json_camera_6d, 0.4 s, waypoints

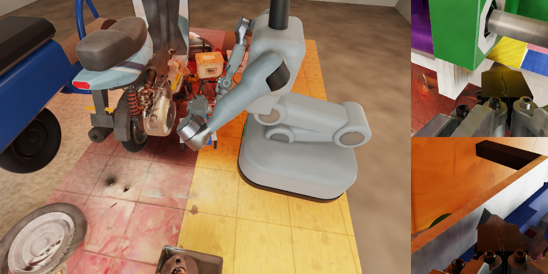R 56 -79 1395, -28 96 5, 7 8 -99, 0. L -107 -81 1360, -25 31 92, 19 95 -27, 0. Camera 1126, 0 -65 -76
{"right": {"position": [0.056, -0.079, 1.395], "rotation": [0.958, 0.274, 0.089, 0.070, 0.076, -0.995], "gripper": 0.000}, "left": {"position": [-0.107, -0.081, 1.360], "rotation": [0.949, -0.103, 0.296, 0.186, 0.946, -0.266], "gripper": 0.000}}

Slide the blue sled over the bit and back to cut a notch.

{"right": {"position": [0.056, -0.079, 1.394], "rotation": [0.958, 0.274, 0.089, 0.071, 0.076, -0.995], "gripper": 0.000}, "left": {"position": [-0.089, -0.077, 1.363], "rotation": [0.956, -0.102, 0.275, 0.180, 0.944, -0.277], "gripper": 0.000}}
